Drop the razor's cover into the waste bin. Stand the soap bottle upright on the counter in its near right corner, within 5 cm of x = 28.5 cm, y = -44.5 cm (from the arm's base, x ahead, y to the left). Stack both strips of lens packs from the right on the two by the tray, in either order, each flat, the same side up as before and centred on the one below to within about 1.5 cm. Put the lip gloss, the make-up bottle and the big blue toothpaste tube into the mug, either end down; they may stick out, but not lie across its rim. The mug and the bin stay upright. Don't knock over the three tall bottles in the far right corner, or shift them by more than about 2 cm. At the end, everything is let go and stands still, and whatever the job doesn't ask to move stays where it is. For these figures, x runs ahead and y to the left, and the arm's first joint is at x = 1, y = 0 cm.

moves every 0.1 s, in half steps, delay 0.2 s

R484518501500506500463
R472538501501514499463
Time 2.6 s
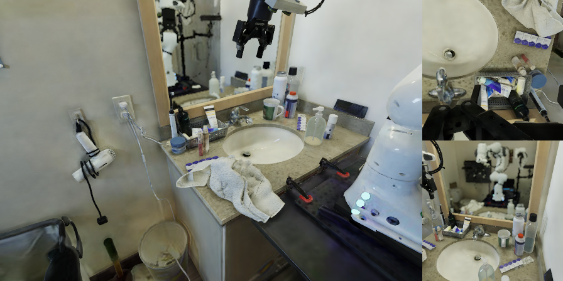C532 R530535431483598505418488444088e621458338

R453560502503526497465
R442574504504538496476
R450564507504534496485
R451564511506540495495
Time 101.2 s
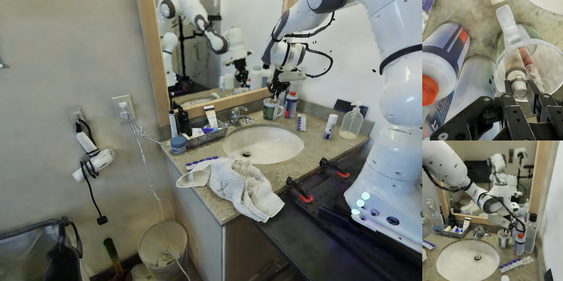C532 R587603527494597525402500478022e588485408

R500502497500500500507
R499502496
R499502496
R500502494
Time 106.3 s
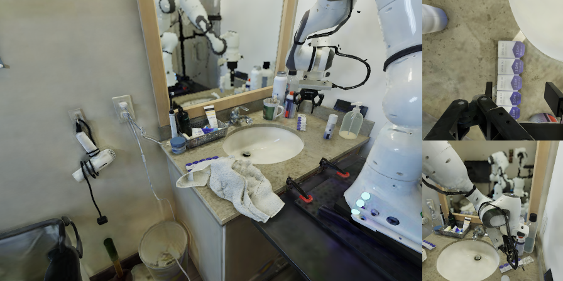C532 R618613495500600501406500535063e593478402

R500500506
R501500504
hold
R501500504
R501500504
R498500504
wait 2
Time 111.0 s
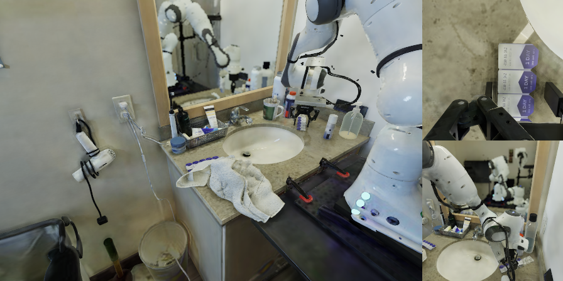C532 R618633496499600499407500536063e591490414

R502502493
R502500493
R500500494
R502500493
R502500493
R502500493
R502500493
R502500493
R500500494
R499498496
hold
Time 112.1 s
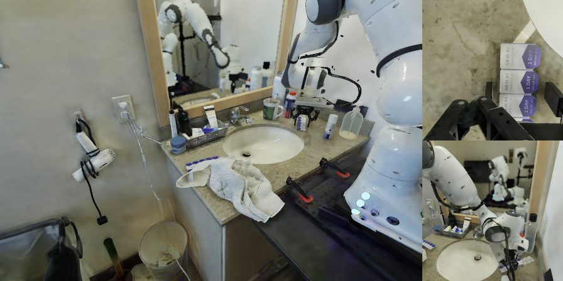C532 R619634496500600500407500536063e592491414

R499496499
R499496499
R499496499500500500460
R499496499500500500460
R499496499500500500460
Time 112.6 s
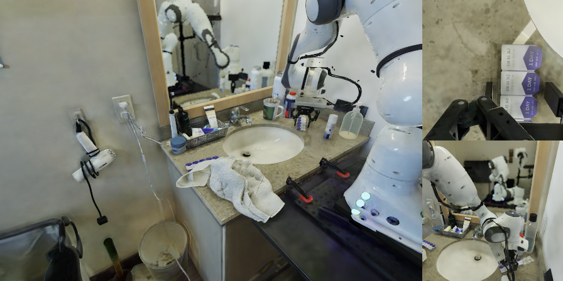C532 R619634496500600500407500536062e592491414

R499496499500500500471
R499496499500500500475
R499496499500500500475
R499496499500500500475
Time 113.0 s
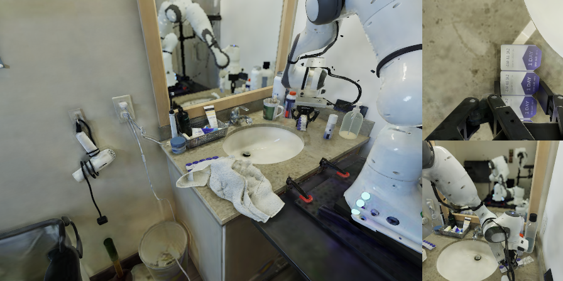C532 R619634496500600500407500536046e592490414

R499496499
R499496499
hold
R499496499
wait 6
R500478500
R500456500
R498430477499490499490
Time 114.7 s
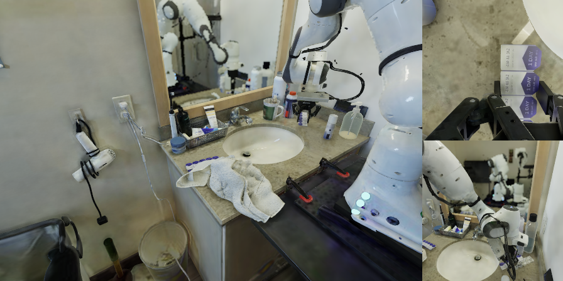C532 R619625495502600502405501531046e591485409

R481478394493462501490
R473480401497458500490
R472482420499462499490
R460480425501462499490
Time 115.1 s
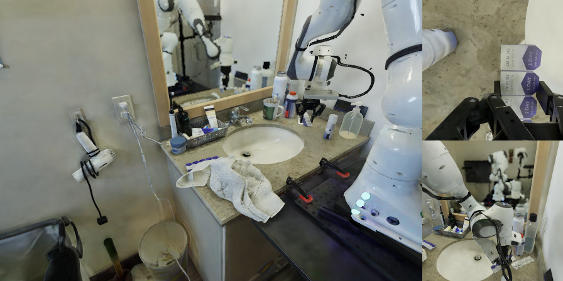C532 R616620480500600498401500514046e594475399

R453476429501460499490
R455476438501462499490
R450476440501462499490
R444474443501462499490
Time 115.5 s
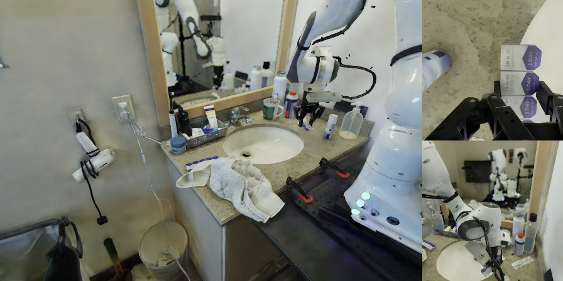C532 R610619468501600497400500495046e596470392

R448476450501464499490
R440476451501462499490
R436474452501462499490
R439476458503464500490
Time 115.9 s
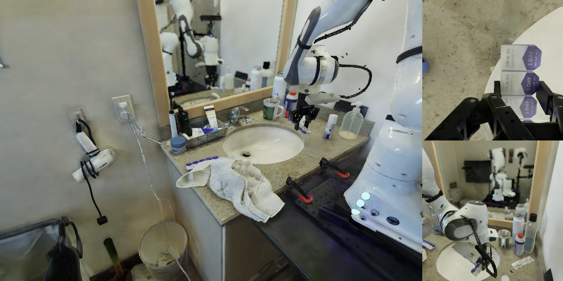C532 R601617459502600496403501476046e597465385

R434474457503466500490
R434474457503466500490
R434476459501468499490
R431476459503468500490
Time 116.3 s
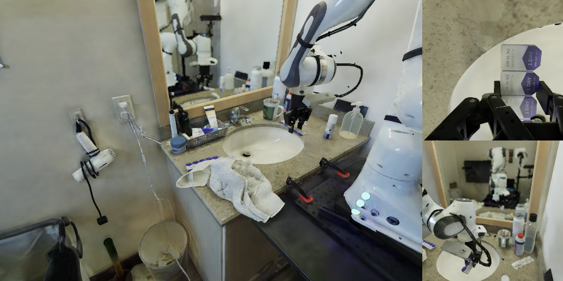C532 R590616450503600496410501457046e599462378

R427476458501466499490
R430478461501468499490
R429476459501468499490
R427476458501468499490
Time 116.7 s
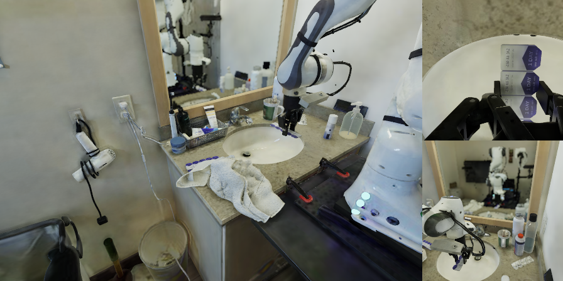C532 R580614442503600496420501441046e601460373

R433476461500470497490
R432476456500468497490
R430476455499468499490
R434476457497468497490
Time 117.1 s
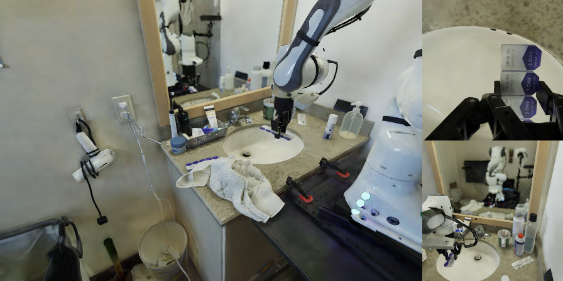C532 R568612435504600498432501427046e603459370

R433476458499466496490
R433476458499464496490
R436476461499464496490
R433476461499464496490
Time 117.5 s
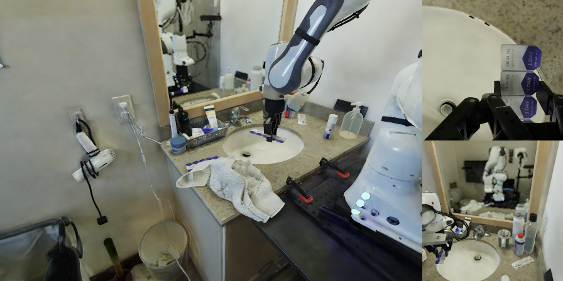C532 R557610427504600498445500416046e603459367

R431476462497462494490
R434476468497464494490
R425478473500462494490
R419480476500462494490
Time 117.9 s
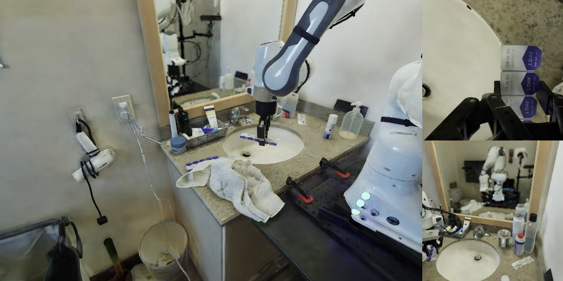C532 R547608418504600498462500408046e602458364

R423482480500466494490
R417488485499464493490
R413494489499462493490
R417500497498466491490
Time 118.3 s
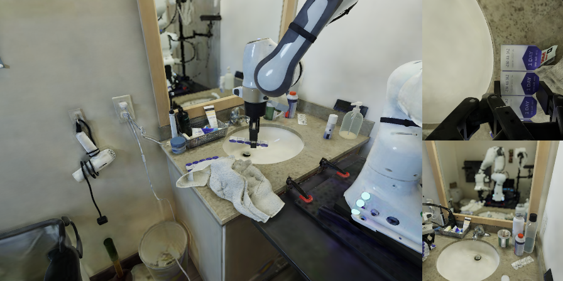C532 R536606411504600500480500402046e600458363

R409506498498466491490
R402510502498464491490
R406512503498466491490
R402516507498466491490
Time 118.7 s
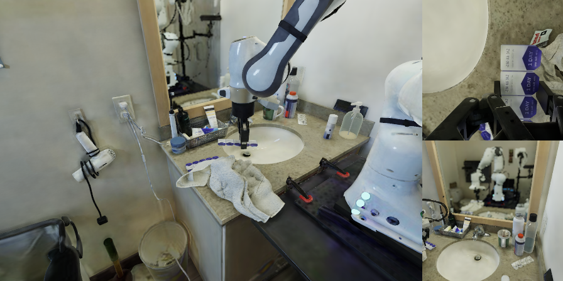C532 R525604408505600501499501400046e595459362

R405518510498468491490
R410518513498472491490
R424518514496476493490
R434518513496482493490
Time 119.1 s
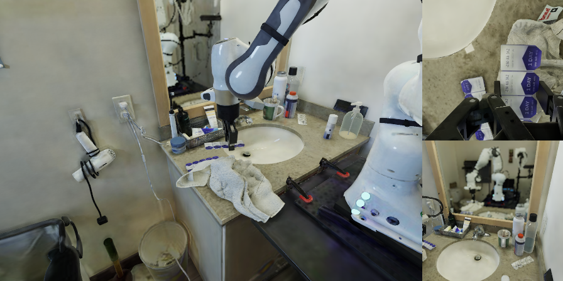C532 R513605407506600503517502401046e587462363

R444516515497484494490
R451514514497488494490
R457512512497490494490
R461512511497492494490
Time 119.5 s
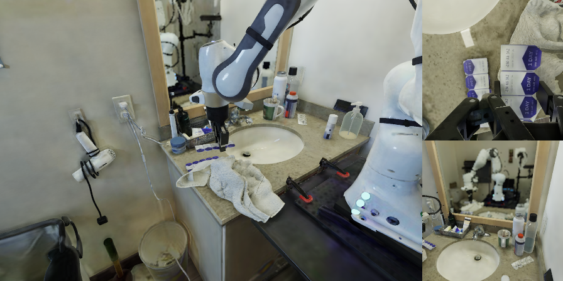C532 R505606407506600504527502404046e581464364

R463510509497492494490e468520521
R465510509497492494490e468520521
R467510511497492494490
R475510517499494493490
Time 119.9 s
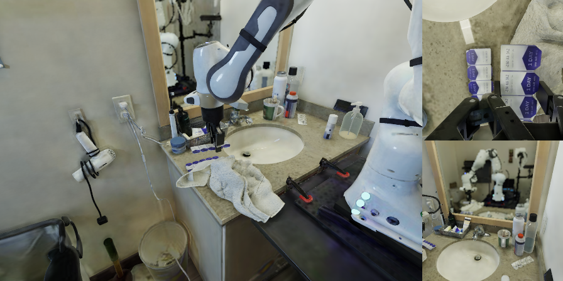C532 R501606407506600504532501405046e578465365

R480510520499496493490
R485510519499498493490
R489510518499498493490
R491508516500500494490
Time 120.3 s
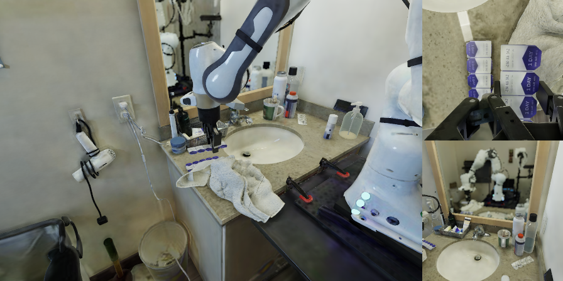C532 R498607407506600503535501406046e577466366

R491508516500500494490
R491508516
R491508516
R491508516
R491508516
R492508515
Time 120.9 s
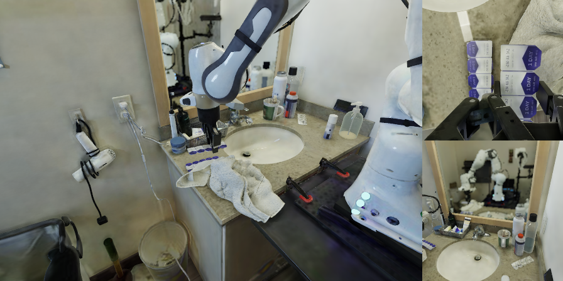C532 R498607407506600503535501406046e576467366

R494506511
R495504507
hold
hold
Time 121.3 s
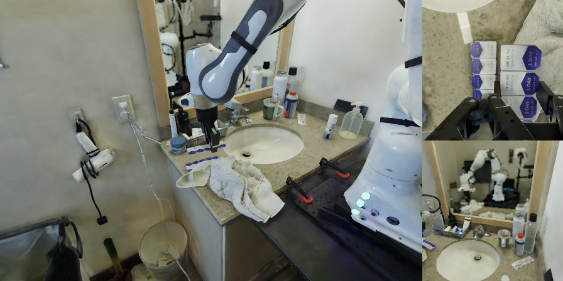C532 R497608409508600503535500406046e575468367

hold
hold
R497512511
R492524524
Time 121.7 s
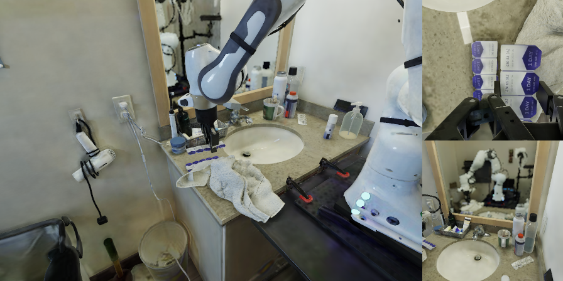C532 R497608409508600503535500406046e574468368

R483546542
R477562555
R476556548
R475564541
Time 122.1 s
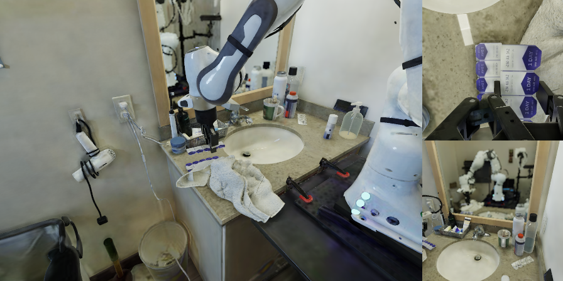C532 R497610412509600503534499406046e572470369

R474562531
R476558524
R481542517
R484536512
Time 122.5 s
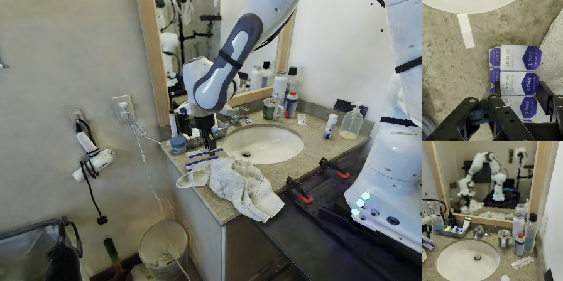C532 R495619418511599503534499406046e566475373

R485532508
R487530506
R488524505
R490522504
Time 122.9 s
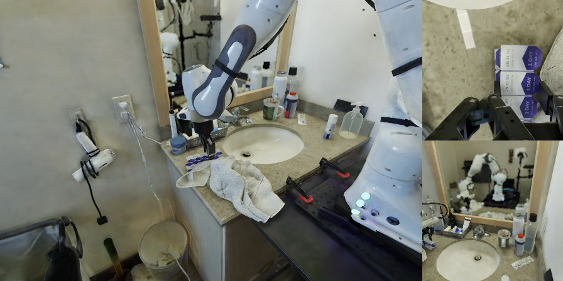C532 R494624419511599503534499406046e562479375

R490522504
R490522504
R491524502
R490522501
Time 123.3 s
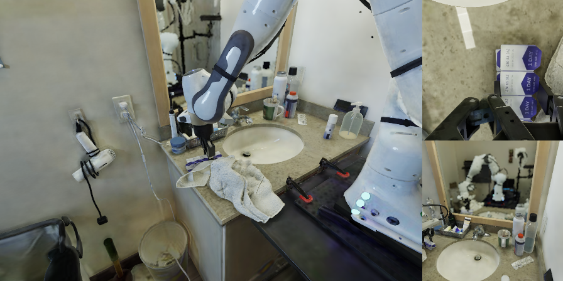C532 R494627419511599503534499406046e561480376

R490516501
R489510502
R489506502
R490504504500500506490
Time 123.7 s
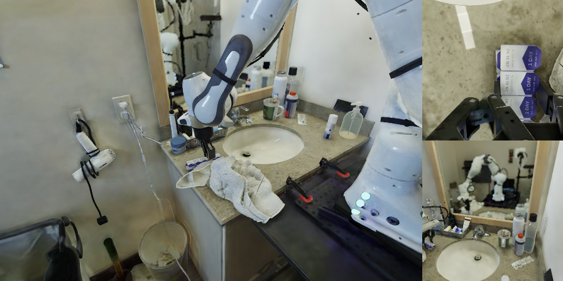C532 R494630419511599503534499406046e559482377

R491504502
R491504502
R493504501
R492504500
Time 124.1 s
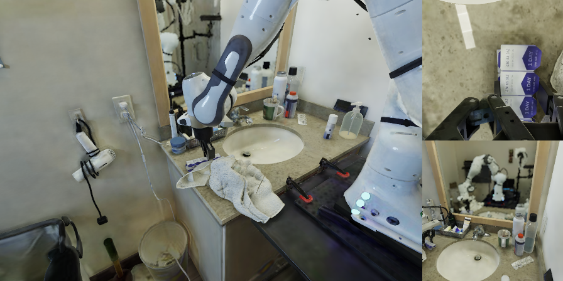C532 R494630419511599503534499406046e559482377

R492504500
R492504500
R493502501
R493502501
R493502501
R493502501
R494504500
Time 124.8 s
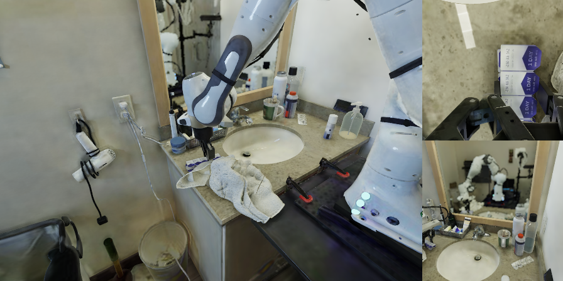C532 R494630419511599503534499406046e559482377

R496504498
R497504497
hold
hold
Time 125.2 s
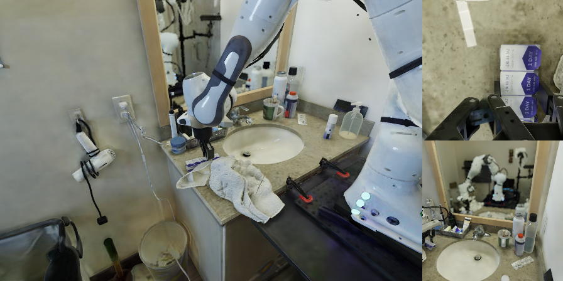C532 R493630420510599503535500406046e559482377

hold
hold
hold
hold
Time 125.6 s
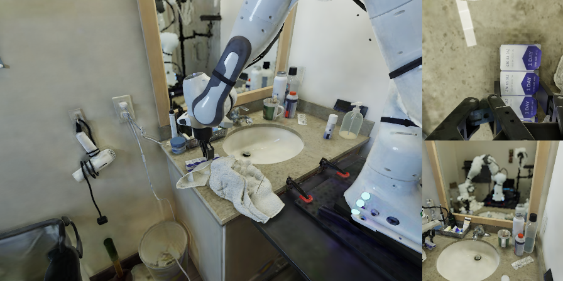C532 R493630420509600503535499406046e559482377

hold
hold
hold
hold
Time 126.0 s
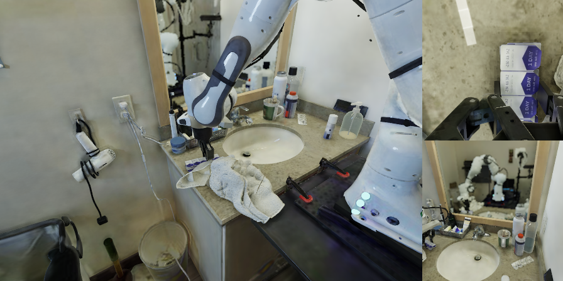C532 R493630420509600503534499406046e559482377

hold
R503498497500500500514
R503498497500500500511
R501498499500500500511
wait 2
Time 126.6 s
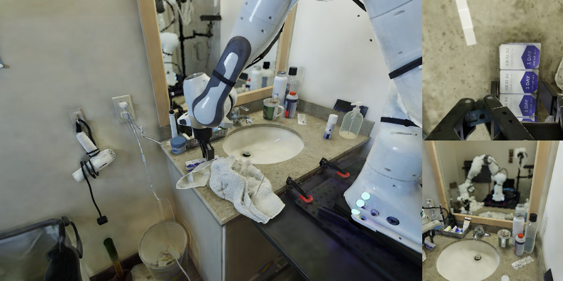C532 R493631419509600503534499406055e559482377

hold
hold
hold
hold
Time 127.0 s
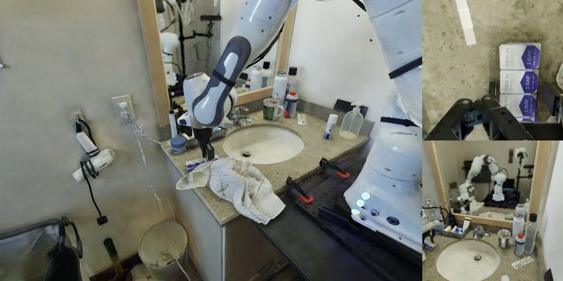C532 R493631419509600503534499406056e559482377

hold
hold
hold
hold
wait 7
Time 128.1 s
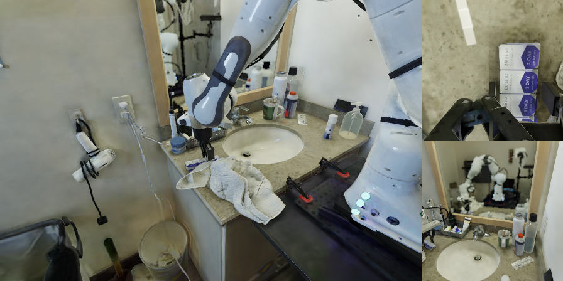C532 R493631419509600503534499406056e559482377

hold
hold
hold
hold
hold
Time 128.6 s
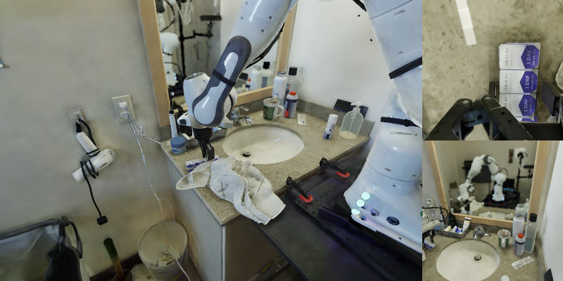C532 R493630419509600503534499406056e559482377

hold
hold
hold
hold
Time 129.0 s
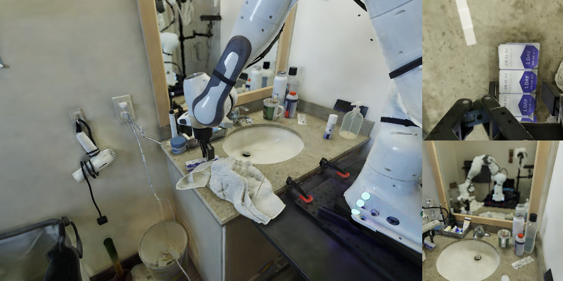C532 R493630419509600503534499406056e559482377

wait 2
R500476503
R497452503
R502428536501506504500
R509412567501510507500
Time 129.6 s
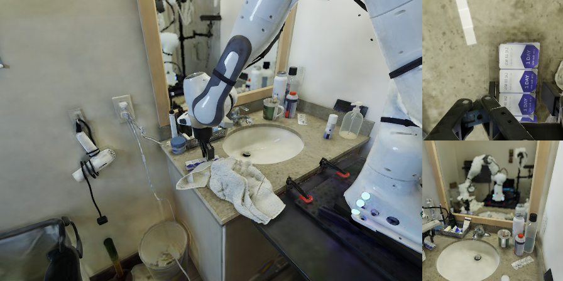C532 R492629419508600503534500406056e560481377

R518422589502514509500
R526442598501514510500
R526462595500514508500
R520480571500510506500
